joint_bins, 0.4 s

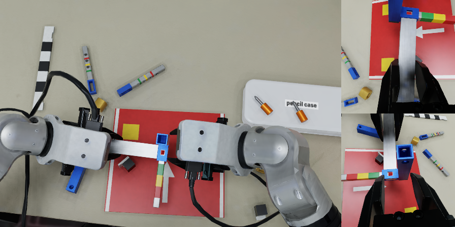R joints -45 -43 27 -17 13 33 67, 257 1 119, 2 80 -60, 97 14 22, 34. L joints -20 58 -16 -29 -14 27 -57, 244 97 87, 26 -68 -69, -96 -10 -26, 22. Camera 99 -29 689, 34 8 -94, 23 -97 0

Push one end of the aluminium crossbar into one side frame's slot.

128 128 128 128 128 128 128 103 128 128 128 129 129 127 128 0
